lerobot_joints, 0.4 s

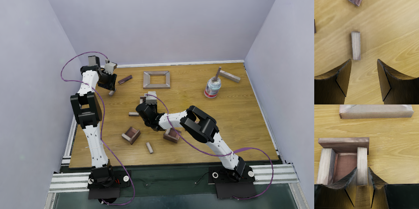R joints 56 135 86 19 53 26, 418 86 35, 95 -3 -32, -3 -100 -1, 16. L joints 6 133 118 -50 19 30, 529 332 76, 43 -28 -86, -46 -88 6, 44. Camera -171 49 970, 53 0 -85, -4 -100 -2
{"right_j1.pos": 56.3, "right_j2.pos": 135.3, "right_j3.pos": 86.0, "right_j4.pos": 18.9, "right_j5.pos": 53.5, "right_j6.pos": 26.4, "right_grip.pos": 20, "left_j1.pos": 5.8, "left_j2.pos": 133.4, "left_j3.pos": 118.3, "left_j4.pos": -49.6, "left_j5.pos": 19.1, "left_j6.pos": 29.8, "left_grip.pos": 53}

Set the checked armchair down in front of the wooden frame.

{"right_j1.pos": 55.7, "right_j2.pos": 135.9, "right_j3.pos": 85.2, "right_j4.pos": 20.0, "right_j5.pos": 53.2, "right_j6.pos": 25.2, "right_grip.pos": 13, "left_j1.pos": 6.4, "left_j2.pos": 134.9, "left_j3.pos": 120.7, "left_j4.pos": -49.1, "left_j5.pos": 17.0, "left_j6.pos": 30.9, "left_grip.pos": 53}
